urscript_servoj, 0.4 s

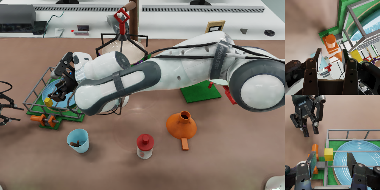R joints 50 57 26 -74 20 183 -46, 361 327 169, 15 81 -57, 98 -17 1, 52. L joints 7 6 19 -158 -63 116 14, 310 488 82, 10 -82 -56, 90 -16 40, 37. Camera -134 6 728, 65 -4 -76, -2 -100 3
servoj([0.8797, 1.0017, 0.4503, -1.2840, 0.3576, 3.1879, -0.8034]) # right
rq_move(99) # right
servoj([0.1147, 0.0964, 0.3397, -2.7533, -1.1002, 2.0240, 0.2381]) # left
rq_move(144) # left

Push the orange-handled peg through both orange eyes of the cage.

servoj([0.8352, 0.9325, 0.4879, -1.4004, 0.3658, 3.2133, -0.8171]) # right
rq_move(100) # right
servoj([0.1353, -0.0366, 0.3625, -2.8023, -1.0348, 2.0188, 0.1737]) # left
rq_move(146) # left
